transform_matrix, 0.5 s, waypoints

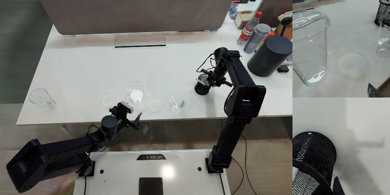R 405 -358 82, 7 -5 -100, -63 -78 0, 6. L 256 77 112, 77 -56 -30, -59 -81 -1, 87. Camera -101 2 866, 49 1 -87, -2 -100 -2
right matrix: 0.773 -0.630 0.069 0.405 -0.628 -0.777 -0.051 -0.358 0.086 -0.003 -0.996 0.082; gripper: 0.006
left matrix: 0.238 -0.592 0.770 0.256 -0.187 -0.806 -0.562 0.077 0.953 -0.011 -0.303 0.112; gripper: 0.087

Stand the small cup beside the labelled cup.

right matrix: 0.774 -0.630 0.068 0.405 -0.628 -0.777 -0.050 -0.358 0.084 -0.004 -0.996 0.082; gripper: 0.000
left matrix: 0.182 -0.830 0.527 0.245 -0.278 -0.558 -0.782 -0.067 0.943 -0.004 -0.332 0.076
